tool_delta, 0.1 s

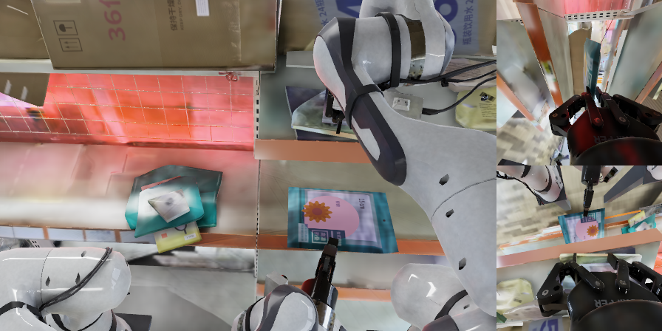R 213 669 625, 1 100 3, -98 0 22, 74. L 185 923 519, 33 15 93, 2 -99 15, 19. Camera 1086, 0 78 63, 100 0 0

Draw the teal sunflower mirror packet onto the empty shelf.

R500500500 L475476555504501498482
